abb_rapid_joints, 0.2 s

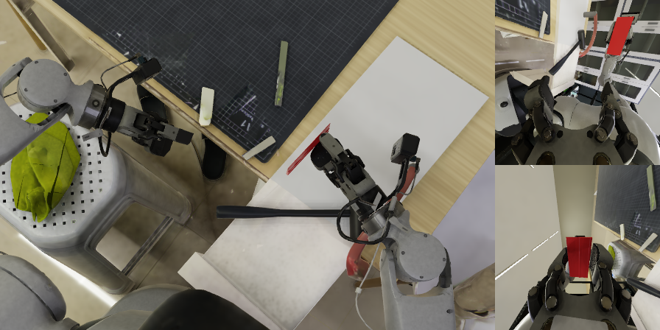R joints -45 -62 40 -85 43 4 33, 487 63 232, 31 95 -1, 0 -1 -100, 42. L joints 107 -29 -106 -107 -39 7 -63, 345 272 196, 32 -84 -45, 15 -42 89, 88. Camera 205 15 1218, 17 13 -98, 60 -80 0
T_ROB_R: MoveAbsJ [-44.5,-62.0,40.4,-85.2,43.5,3.6,33.3], vmax, fine, tool0;
T_ROB_R: g_MoveTo 42.2;
T_ROB_L: MoveAbsJ [107.0,-29.0,-106.2,-106.8,-39.5,6.9,-63.0], vmax, fine, tool0;
T_ROB_L: g_MoveTo 87.6;

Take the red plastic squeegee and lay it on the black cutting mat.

T_ROB_R: g_MoveTo 31.6;
T_ROB_L: MoveAbsJ [84.0,-33.0,-85.4,-97.9,-42.4,3.9,-65.1], vmax, fine, tool0;
T_ROB_L: g_MoveTo 82.6;
